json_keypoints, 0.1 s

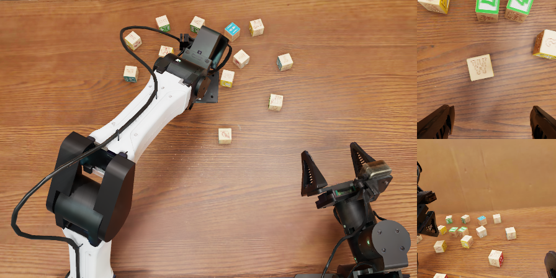R 243 -202 213, 97 24 0, 23 -95 -20, 97. L 439 47 106, 42 -1 -91, -4 -100 -1, 55. Camera 29 28 909, 33 -1 -94, -2 -100 0
{"right": {"points": [126.4, -231.0, 213.1, 229.3, -146.7, 224.9, 256.6, -257.7, 201.0]}, "left": {"points": [388.4, 47.8, 215.0, 437.3, 9.6, 105.6, 440.5, 84.7, 106.7]}}

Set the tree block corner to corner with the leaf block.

{"right": {"points": [126.4, -231.0, 213.2, 229.2, -146.8, 225.1, 256.6, -257.8, 201.1]}, "left": {"points": [454.5, 93.3, 226.6, 498.0, 46.6, 118.1, 512.3, 121.2, 118.3]}}
